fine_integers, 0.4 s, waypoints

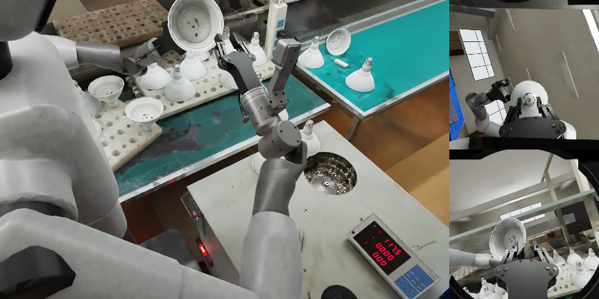R 411 115 482, 6 91 41, 96 6 -28, 33. L 375 231 464, 42 -69 60, -26 54 80, 32. Camera 114 -396 811, 32 56 -77, 87 -50 0
41059,11483,48154,-10183,-6967,-11692,3306,37469,23110,46442,8983,2813,4510,3240

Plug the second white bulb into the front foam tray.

41436,14955,49954,-10038,-7070,-11790,3398,37477,23123,46407,8989,2816,4508,0
